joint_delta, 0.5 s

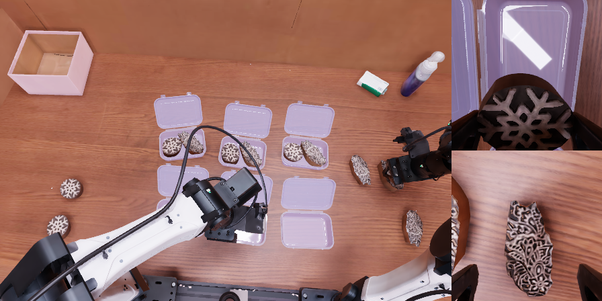R joints -30 110 76 -45 -7 -44, 349 -427 71, 22 2 -98, 24 -97 4, 71. L joints -48 84 51 -46 4 44, 177 38 92, 8 -18 -98, -100 4 -9, 62. Camera 44 42 803, 41 2 -91, 8 -100 1

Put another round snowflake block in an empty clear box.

R500544503517513489501 L500576500522487513459
